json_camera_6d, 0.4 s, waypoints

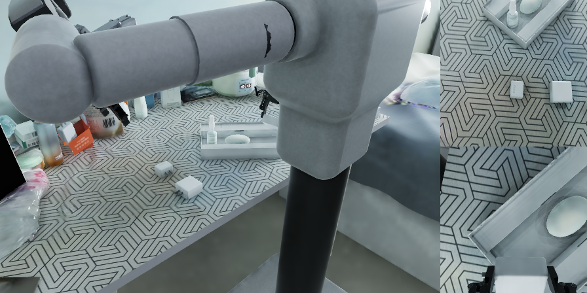R 161 -91 1132, -24 94 23, -77 -33 54, 58. L -244 -72 858, 26 64 73, 73 36 -58, 70. Camera 613, 0 -85 -52
{"right": {"position": [0.161, -0.091, 1.132], "rotation": [-0.589, 0.050, -0.807, -0.773, -0.327, 0.544], "gripper": 0.058}, "left": {"position": [-0.244, -0.072, 0.858], "rotation": [0.626, -0.684, 0.374, 0.735, 0.358, -0.576], "gripper": 0.070}}

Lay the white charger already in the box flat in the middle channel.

{"right": {"position": [0.144, -0.081, 1.126], "rotation": [-0.283, 0.489, -0.825, -0.959, -0.154, 0.237], "gripper": 0.044}, "left": {"position": [-0.244, -0.072, 0.858], "rotation": [0.627, -0.684, 0.374, 0.735, 0.358, -0.576], "gripper": 0.070}}
